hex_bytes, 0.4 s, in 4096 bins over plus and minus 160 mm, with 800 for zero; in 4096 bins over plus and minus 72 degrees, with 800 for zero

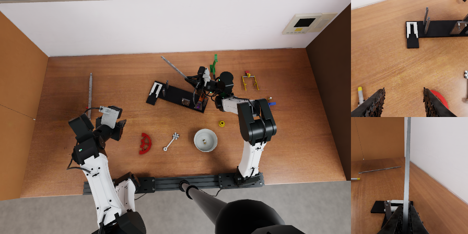R 59 774 447, -94 4 35, 35 0 94, 5. L -229 728 228, 28 67 68, 93 0 -38, 39. Camera 949, 0 95 31, 100 0 0

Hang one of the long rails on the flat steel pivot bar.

7DF7F97E1800800800FFF8008008008008008008B2
